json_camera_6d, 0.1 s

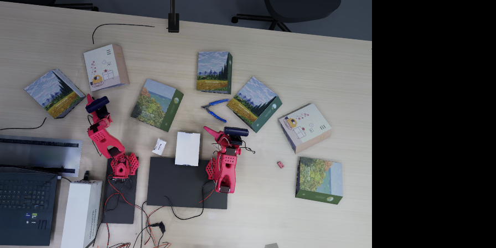R 151 39 923, 3 -32 95, 86 49 14, 115. L -396 -111 933, -50 -70 51, 25 45 86, 20. Camera 945, 5 -17 -98
{"right": {"position": [0.151, 0.039, 0.923], "rotation": [0.512, -0.810, -0.285, 0.858, 0.494, 0.138], "gripper": 0.115}, "left": {"position": [-0.396, -0.111, 0.933], "rotation": [0.829, -0.557, 0.052, 0.248, 0.449, 0.859], "gripper": 0.020}}

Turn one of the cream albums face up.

{"right": {"position": [0.151, 0.039, 0.923], "rotation": [0.512, -0.810, -0.285, 0.858, 0.494, 0.138], "gripper": 0.115}, "left": {"position": [-0.395, -0.114, 0.932], "rotation": [0.830, -0.555, 0.051, 0.243, 0.443, 0.863], "gripper": 0.020}}
